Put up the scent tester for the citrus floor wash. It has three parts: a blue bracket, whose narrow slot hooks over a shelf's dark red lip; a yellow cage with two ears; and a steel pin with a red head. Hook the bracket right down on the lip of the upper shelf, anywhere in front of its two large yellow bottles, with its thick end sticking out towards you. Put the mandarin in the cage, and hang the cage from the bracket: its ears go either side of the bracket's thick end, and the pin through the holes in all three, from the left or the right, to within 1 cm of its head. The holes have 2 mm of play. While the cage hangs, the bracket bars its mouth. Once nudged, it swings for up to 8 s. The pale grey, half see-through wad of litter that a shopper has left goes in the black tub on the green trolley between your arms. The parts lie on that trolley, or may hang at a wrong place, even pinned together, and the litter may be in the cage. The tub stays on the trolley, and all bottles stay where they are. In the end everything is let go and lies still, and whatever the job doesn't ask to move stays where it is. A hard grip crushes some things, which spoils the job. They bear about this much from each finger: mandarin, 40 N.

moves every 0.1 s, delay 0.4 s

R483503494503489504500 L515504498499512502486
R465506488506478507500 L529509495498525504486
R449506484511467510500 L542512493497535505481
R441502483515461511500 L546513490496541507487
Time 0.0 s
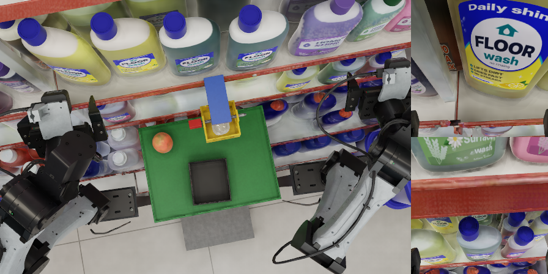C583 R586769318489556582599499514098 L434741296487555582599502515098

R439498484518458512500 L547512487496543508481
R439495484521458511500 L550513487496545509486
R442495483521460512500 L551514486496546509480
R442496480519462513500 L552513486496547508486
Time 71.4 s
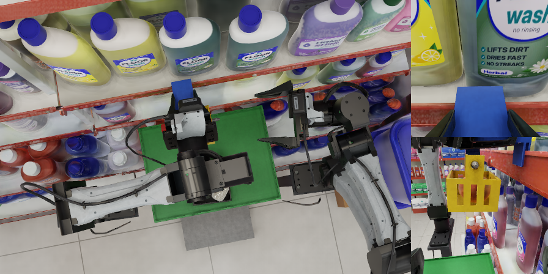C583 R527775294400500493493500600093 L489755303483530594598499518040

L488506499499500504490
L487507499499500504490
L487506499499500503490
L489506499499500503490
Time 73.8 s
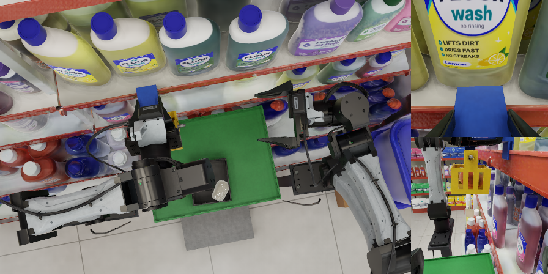C583 R527775294400500493493500600093 L471754300484530594598498517040

L499510501498500504490
L499509501498500503490
L499507500
L499505500
L500504500
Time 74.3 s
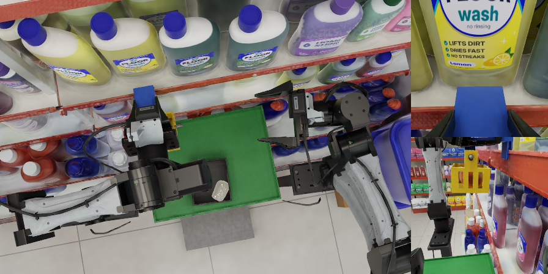C583 R527775294400500493493500600093 L470754300484530594598499517040

L500502500
hold
hold
hold
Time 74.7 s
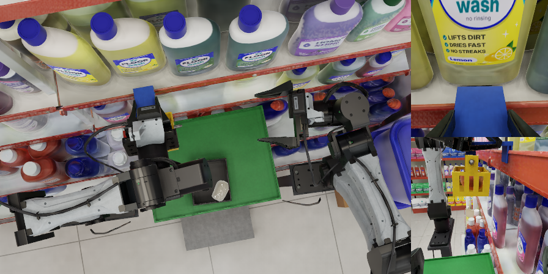C583 R527775294400500493493500600093 L470756300483530594598502517040

hold
L500502500
L500504500
L500505500501500501490
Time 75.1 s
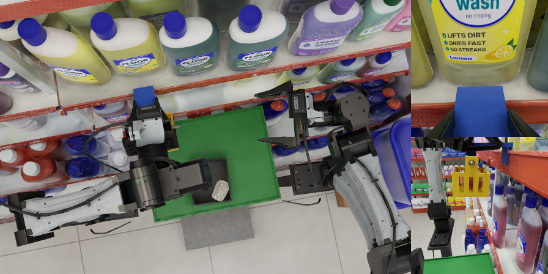C583 R527775294400500493493500600093 L470756300483531594598502517040

L500505500
L500504499504500501490
L500505499506500501490
L500505499507500503490
L501504499506499503490
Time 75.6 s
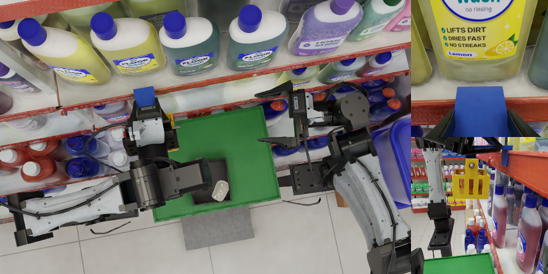C583 R527775294400500493493500600093 L470758300483531594598501517040

L501504500504499503490
L502503500503499502490
L502503501502499502490
L502503501
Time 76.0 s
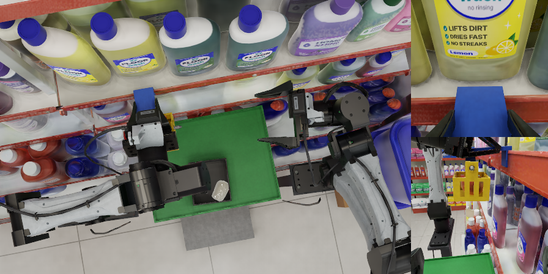C583 R527775294400500493493500600093 L470758299484525595599500517040

L501503501502499503490
L501503501501499503490
L501503501501499503490
L501503501
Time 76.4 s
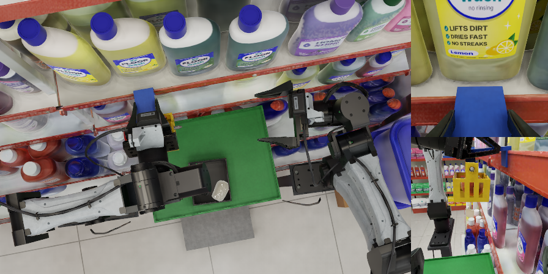C583 R527775294400500493493500600093 L470758299484524596599500517040

L502503501
L502503501
L502502500
L501502500501500502490
L502501500501500501514
L501501499
L501501499500500501513
L501501498
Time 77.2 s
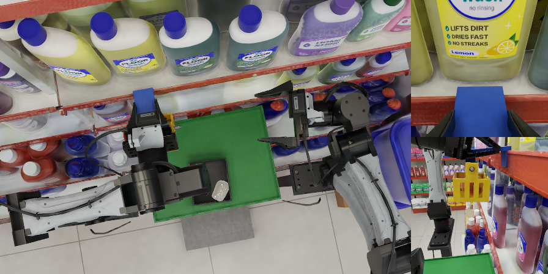C583 R527775294400500493493500600093 L469758299483523596598500517040

L502501498
L503501499
L504501499499501499513
L504501499499501500513
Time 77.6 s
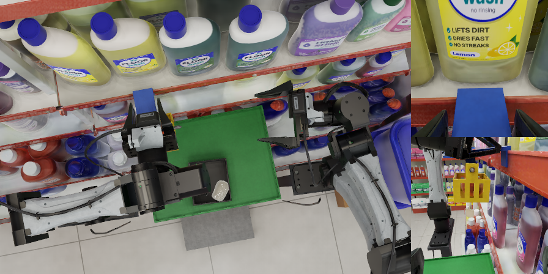C583 R527775294400500493493500600093 L469758299483523596598500518053

L503501499499501500506
L503501499
L503500500
L503500500
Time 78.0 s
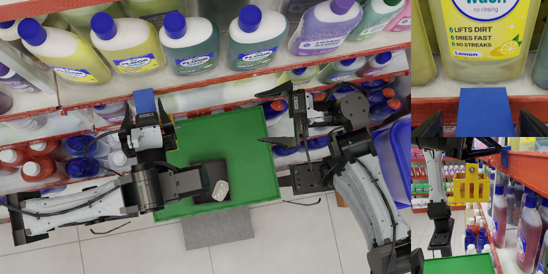C583 R527775294400500493493500600093 L469758299483523596598500518062

L504494494499504500500
L504488489499508500500
L506481483500513499500
L503477479500515500500
L501475478500516501500
L501478480499515501500
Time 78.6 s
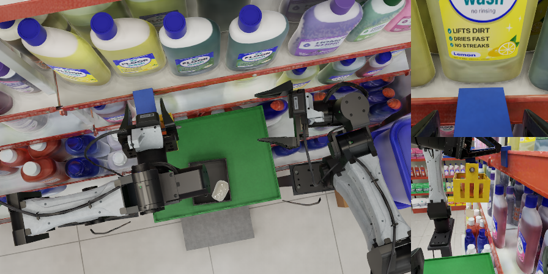C583 R527775294400500493493500600093 L470757298484523596599500516065

L501484485499512502500
L500488488499510502500
L499494493499506502500
L498497496499504502500
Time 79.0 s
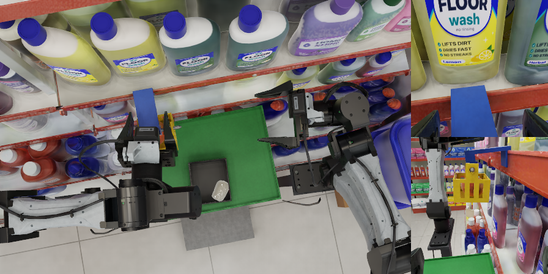C583 R527775294400500493493500600093 L472751292500522597600498500065

L497499498
L497499498
L497499498
L497499499
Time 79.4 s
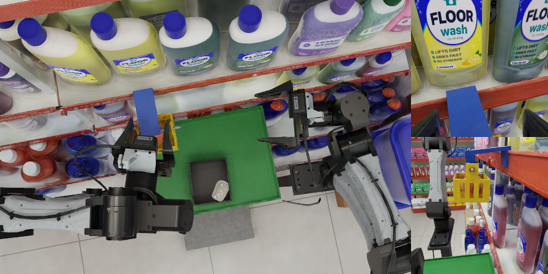C583 R527775294400500493493500600093 L473747288509522597600499491065

L498499499
L498499499
hold
hold
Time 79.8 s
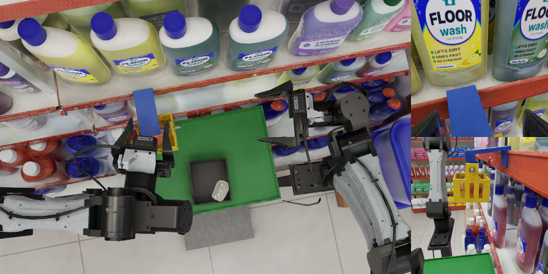C583 R527775294400500493493500600093 L473747288509523597600500490065

hold
hold
hold
hold
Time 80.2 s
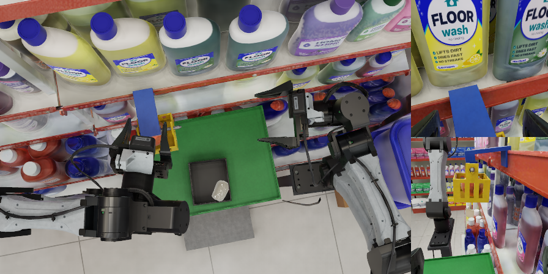C583 R527775294400500493493500600093 L472747288510523597599500489065

hold
hold
hold
hold
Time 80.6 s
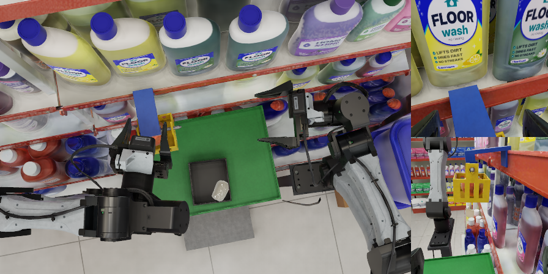C583 R527775294400500493493500600093 L472747288510523597599500489065

hold
hold
hold
hold
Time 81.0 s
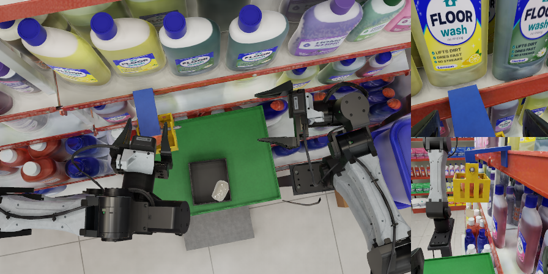C583 R527775294400500493493500600093 L472747288510523597599500489065

done
